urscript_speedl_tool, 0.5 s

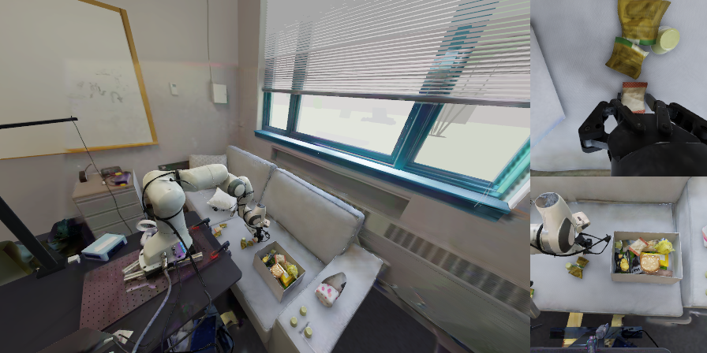R -1 1072 941, -6 100 -5, -55 1 84, 56. Camera 1075, 3 45 89, 100 -6 0

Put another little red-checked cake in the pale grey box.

speedl(in_tool([0.000, -0.001, -0.001, 0.00, 0.00, 0.00]), a=5)
rq_move(84)
